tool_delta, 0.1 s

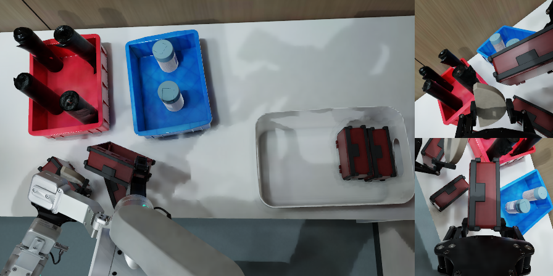R -190 647 97, -24 83 50, 33 -42 85, 46. L -324 672 93, 23 35 91, 83 41 -37, 45. Camera 861, -9 96 25, 100 9 0

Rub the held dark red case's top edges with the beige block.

R499499502493501495454 L494495502497504488496
